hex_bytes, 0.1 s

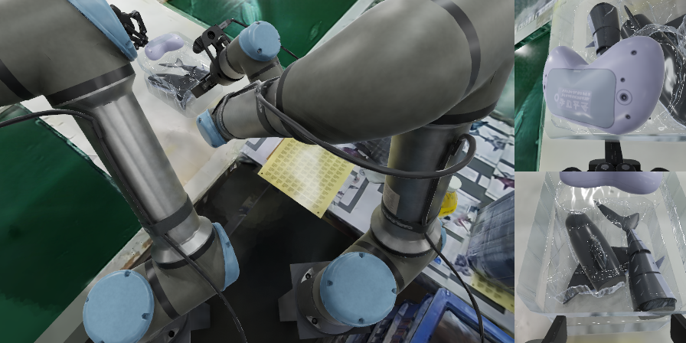R -122 674 611, -48 79 39, 63 0 78, 88. L -296 671 747, 68 72 13, -49 58 -65, 0. Camera 776, 3 90 44, 100 -3 0

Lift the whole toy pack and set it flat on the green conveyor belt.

7FF7FC7FF80F7F87ED00080380E7FC80D7F37FDFFD
